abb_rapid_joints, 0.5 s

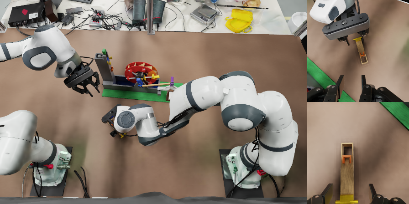R joints 62 37 19 -103 -41 147 62, 152 163 73, 22 21 -95, 72 -70 1, 64. L joints -93 -57 58 -150 24 114 90, 269 278 275, -26 -32 -91, -53 83 -14, 35. Camera -186 -5 1092, 45 -1 -90, 1 -100 2
T_ROB_R: MoveAbsJ [61.9,37.0,19.1,-103.0,-41.0,147.3,61.5], vmax, fine, tool0;
T_ROB_R: g_MoveTo 64.3;
T_ROB_L: MoveAbsJ [-92.9,-57.1,58.2,-149.8,24.1,114.4,90.4], vmax, fine, tool0;
T_ROB_L: g_MoveTo 35.1;

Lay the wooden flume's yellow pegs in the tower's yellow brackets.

T_ROB_R: MoveAbsJ [61.6,38.5,19.9,-101.3,-40.6,147.4,59.1], vmax, fine, tool0;
T_ROB_R: g_MoveTo 64.0;
T_ROB_L: MoveAbsJ [-92.9,-57.1,58.2,-149.7,24.1,114.4,90.4], vmax, fine, tool0;
T_ROB_L: g_MoveTo 34.9;
